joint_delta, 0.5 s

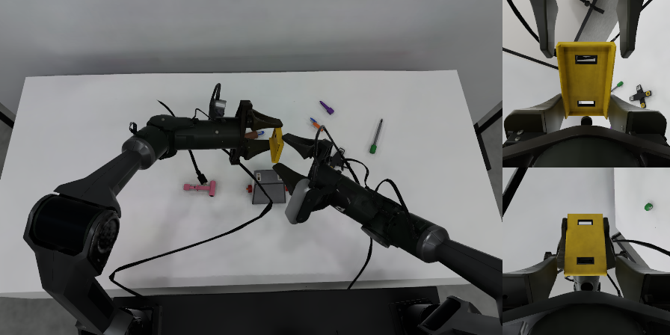R joints 31 86 -36 -17 -34 -48, 307 -16 316, 67 72 -19, -48 22 -85, 65. L joints -18 109 -69 -89 57 7, 367 6 290, 16 -93 -32, -47 21 -86, 48. Camera 20 38 954, 38 2 -93, -1 -100 -2

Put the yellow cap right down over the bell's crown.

R505533472504491495499 L501500500500500500457
